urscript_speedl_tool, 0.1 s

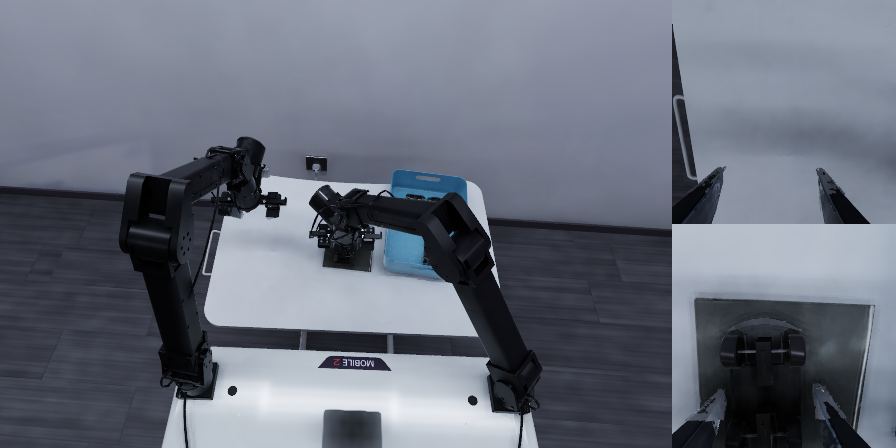R 34 906 523, 2 97 26, 100 -1 -6, 62. L -189 835 561, 1 99 17, 100 0 -4, 61. Camera 938, 1 84 54, 100 -1 0

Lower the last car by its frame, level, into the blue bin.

speedl(in_tool([-0.009, 0.004, 0.041, 0.00, 0.00, 0.00]), a=5) # right
rq_move(75) # right
speedl(in_tool([0.000, 0.000, 0.000, 0.00, 0.00, 0.00]), a=5) # left
rq_move(82) # left
